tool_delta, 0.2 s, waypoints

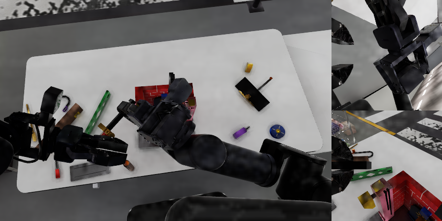R -123 669 254, -56 72 40, 58 69 -43, 14. L -110 592 113, 95 27 -14, 9 -70 -71, 36. Camera 925, 0 93 36, 100 0 0

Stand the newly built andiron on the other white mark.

R499500500500500500486 L509499489502488514501
